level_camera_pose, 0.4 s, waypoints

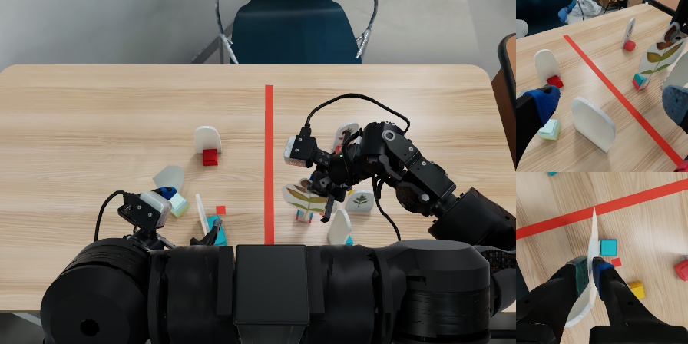R 92 765 367, -41 91 12, 28 0 96, 1. L -105 723 313, 57 31 76, 81 -7 -58, 92. Camera 940, 0 89 46, 100 0 0
R523691342459591512528500596001 L474681328557531576581493442092

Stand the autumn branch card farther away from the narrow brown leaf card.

R523684342459591512527500596000
